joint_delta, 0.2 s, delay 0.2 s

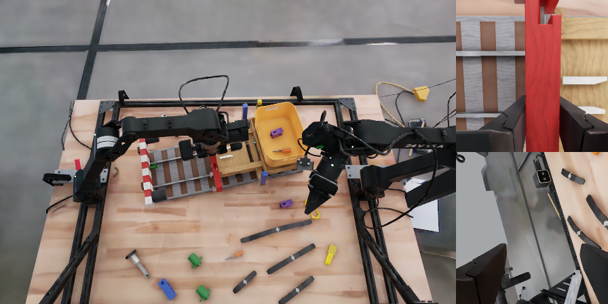R joints -5 61 55 -48 -51 46, -115 -208 255, -74 44 -50, 42 -27 -87, 57. L joints 10 126 113 -78 -14 -91, 111 52 121, 23 4 -97, 20 -98 1, 20. Camera -315 -10 1017, 43 1 -90, -1 -100 -1

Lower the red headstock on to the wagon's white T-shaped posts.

R500500500500500500501 L500499475524499501480
